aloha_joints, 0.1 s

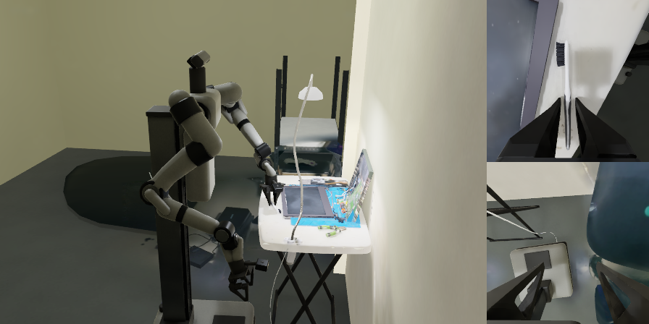R joints 54 20 13 -127 11 51 -2, 232 -267 -90, 35 -5 -94, -13 -99 0, 89. L joints -9 75 -52 -120 4 34 -27, 315 250 14, 7 -19 -98, -95 -31 -1, 24. Torso joints 665. Base. Camera 305 -1558 876, -6 94 -34, 100 7 0
[-0.165, 1.314, -0.915, -2.089, 0.062, 0.598, -0.467, 0.26, 0.939, 0.352, 0.232, -2.218, 0.191, 0.884, -0.031, 0.99, 0.665, 0.000, 0.000, 0.000]

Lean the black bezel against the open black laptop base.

[-0.165, 1.313, -0.915, -2.089, 0.061, 0.598, -0.467, 0.29, 0.939, 0.352, 0.232, -2.218, 0.191, 0.884, -0.031, 0.99, 0.665, 0.000, 0.000, 0.000]
